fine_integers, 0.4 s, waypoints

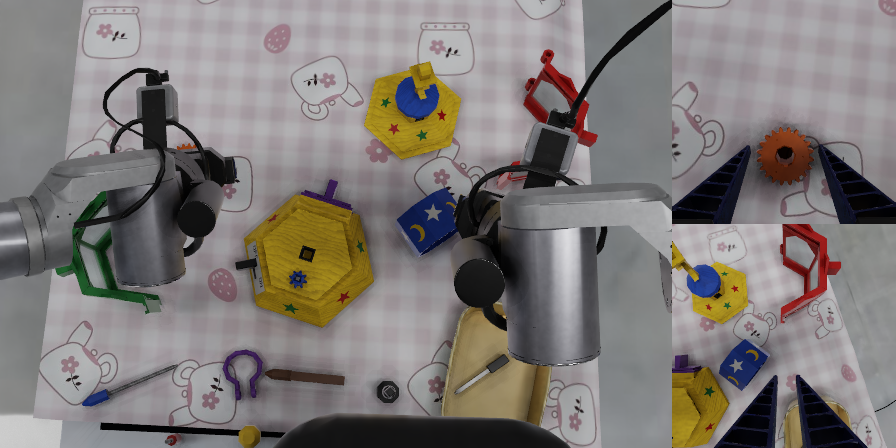R 347 -168 159, 41 -12 -91, -29 -96 0, 21. L 445 216 17, 49 6 -87, 13 -99 0, 70. Camera 162 15 968, 21 1 -98, 3 -100 0
34739,-16836,15861,29782,-4369,6611,2054,44484,21560,1689,-30042,-1917,-7968,6983

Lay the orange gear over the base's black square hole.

34751,-16851,15890,29778,-4382,6614,2164,44498,21533,1607,-30001,-1899,-8084,2905
